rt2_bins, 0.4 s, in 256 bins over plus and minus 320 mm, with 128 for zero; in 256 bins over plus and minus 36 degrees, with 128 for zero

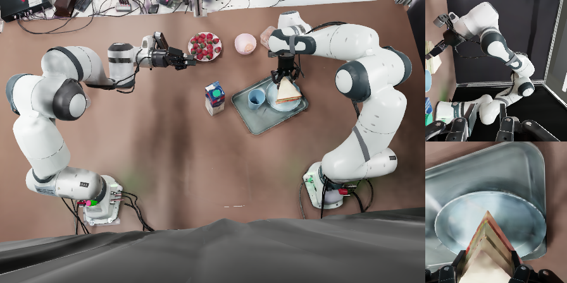R 449 -387 80, -57 -8 -82, 14 -99 0, 60. L 480 56 316, -23 -96 15, 4 15 99, 35. Camera -143 3 1304, 26 -1 -97, -6 -100 -1

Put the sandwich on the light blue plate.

0 128 127 123 128 128 128 196 128 128 128 128 128 128 154
